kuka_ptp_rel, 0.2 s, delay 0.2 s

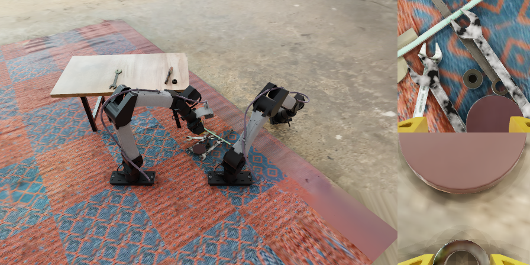R joints -45 130 90 -30 -30 -53, 408 -511 14, 58 14 -80, 23 -97 -1, 29. L joints -50 87 61 -33 14 24, 213 -91 132, 15 -53 -84, -97 -23 -3, 44. Camera -741 -84 990, 73 0 -68, 0 -100 0

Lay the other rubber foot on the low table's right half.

R: GRIP(25.7)
L: PTP_REL {A1 -0.50, A2 4.08, A3 -1.60, A4 5.78, A5 -0.16, A6 -0.58}
L: GRIP(44.4)
